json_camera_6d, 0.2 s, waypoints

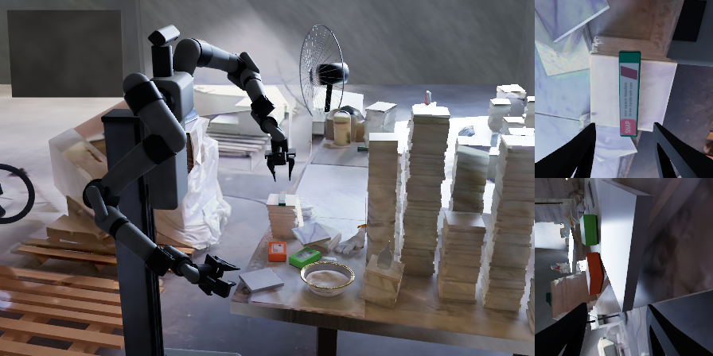R -97 284 1721, 80 13 59, -27 95 15, 45. L 50 -2 1982, 9 95 30, -99 7 8, 45. Camera 881, 0 -94 -34
{"right": {"position": [-0.097, 0.284, 1.721], "rotation": [0.539, 0.282, -0.794, -0.271, 0.950, 0.153], "gripper": 0.045}, "left": {"position": [0.050, -0.002, 1.982], "rotation": [-0.053, 0.301, -0.952, -0.995, 0.067, 0.076], "gripper": 0.045}}

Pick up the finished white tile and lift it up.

{"right": {"position": [-0.085, 0.286, 1.732], "rotation": [0.542, 0.283, -0.791, -0.264, 0.951, 0.160], "gripper": 0.044}, "left": {"position": [0.050, -0.002, 1.982], "rotation": [-0.053, 0.301, -0.952, -0.995, 0.067, 0.076], "gripper": 0.046}}
